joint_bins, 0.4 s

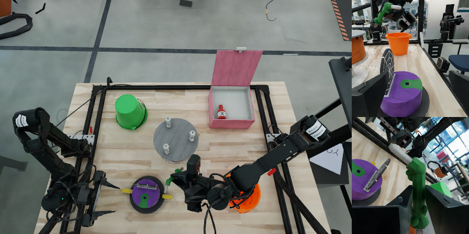R joints 33 104 73 5 46 -26, -156 24 233, 28 91 -31, 73 1 69, 14. L joints -78 86 16 53 -72 -16, -220 246 157, -10 -99 -9, -99 10 0, 74. Camera -254 5 919, 44 1 -90, -1 -100 -2

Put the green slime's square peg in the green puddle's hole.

130 165 137 201 127 139 0 128 128 128 128 128 128 238
